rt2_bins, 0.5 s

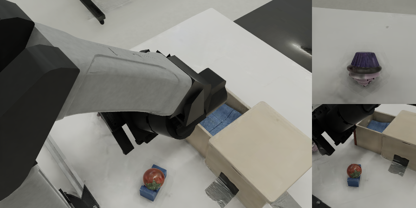R 219 120 64, -10 76 -64, 99 13 -1, 74. Camera 65 -168 585, 35 47 -81, 81 -59 0

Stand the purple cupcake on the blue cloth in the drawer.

0 124 172 118 171 135 138 1
